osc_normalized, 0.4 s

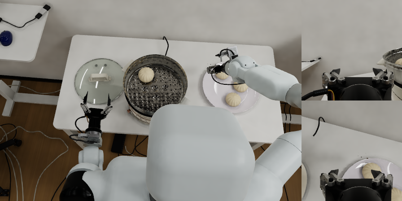R 644 -251 148, 49 15 -86, 30 -95 0, 89. L 427 294 229, 100 5 -5, 4 -98 -19, 90. Camera -49 31 1309, 39 2 -92, 7 -100 0

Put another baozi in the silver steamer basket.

[0.040, -0.213, -0.182, 0.007, 0.005, -0.039, -0.99, 0.000, 0.000, 0.000, 0.000, 0.000, 0.000, -1.00]
